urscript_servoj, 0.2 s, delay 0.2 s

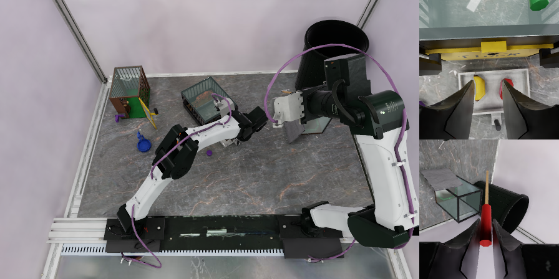R joints 18 72 106 -79 -6 -86, 267 -236 401, 65 33 -69, 68 16 72, 14. L joints -53 138 114 -53 -51 -79, 393 -32 59, 70 36 -61, 50 -86 8, 33. Camera -176 1 949, 50 4 -86, 0 -100 -4
servoj([0.3214, 1.2530, 1.8534, -1.3787, -0.1041, -1.5074]) # right
rq_move(214) # right
servoj([-0.9257, 2.4167, 1.9976, -0.9270, -0.8869, -1.3845]) # left
rq_move(155) # left

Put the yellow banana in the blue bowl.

rq_move(255) # right
servoj([-0.9208, 2.4286, 1.9751, -0.9095, -0.8624, -1.3619]) # left
